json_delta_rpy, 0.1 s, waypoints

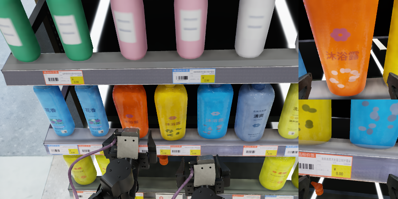R 240 -35 268, 99 8 -7, 8 -99 6, 89. L 275 149 343, 100 -3 -2, -3 -100 -3, 88. Camera -246 5 1077, 66 11 -74, 7 -99 -8

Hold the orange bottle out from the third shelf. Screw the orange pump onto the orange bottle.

{"right": {"position": {"x": 13.3, "y": 39.9, "z": -91.3}, "rotation": {"roll": 0.3, "pitch": 6.9, "yaw": 0.6}}, "left": {"position": {"x": 1.1, "y": 6.3, "z": 1.2}, "rotation": {"roll": -1.4, "pitch": -0.9, "yaw": 1.4}, "grip": 1.00}}
